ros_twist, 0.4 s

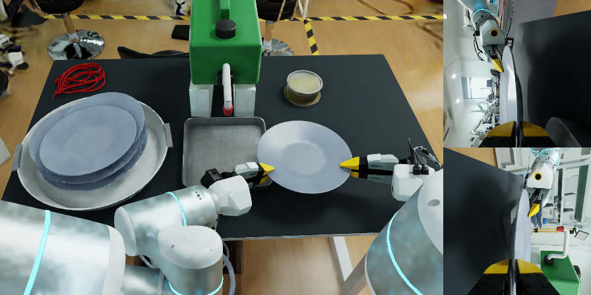R 610 -296 81, 25 93 -27, 12 24 96, 3. L 599 -103 82, 46 -85 -26, -16 21 -96, 3. Camera 57 38 845, 63 -2 -78, -2 -100 1

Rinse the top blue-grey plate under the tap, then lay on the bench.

right_twist: {linear: {x: -0.006, y: -0.048, z: -0.016}, angular: {x: 0.02, y: 0.04, z: 0.02}}
right_gripper: {position: 0.000}
left_twist: {linear: {x: -0.009, y: -0.048, z: -0.014}, angular: {x: 0.01, y: 0.02, z: 0.00}}
left_gripper: {position: 0.000}
